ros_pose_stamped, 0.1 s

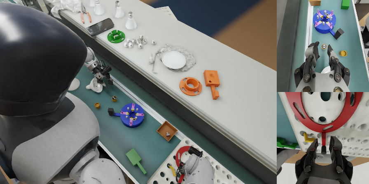R 291 -470 84, 0 0 -100, 15 -99 0, 38. L 373 216 161, -2 -82 -57, -100 2 0, 25. Camera 64 -334 1065, 38 35 -85, 68 -74 0
right_pose: {position: {x: 0.2909, y: -0.4703, z: 0.0838}, orientation: {x: -0.997, y: -0.077, z: -0.002, w: 0.001}}
right_gripper: {position: 0.0383}
left_pose: {position: {x: 0.3730, y: 0.2163, z: 0.1609}, orientation: {x: 0.621, y: -0.633, z: 0.322, w: 0.330}}
left_gripper: {position: 0.0250}

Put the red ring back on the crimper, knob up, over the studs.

right_pose: {position: {x: 0.2884, y: -0.4705, z: 0.0621}, orientation: {x: -0.997, y: -0.078, z: -0.001, w: 0.001}}
left_gripper: {position: 0.0259}
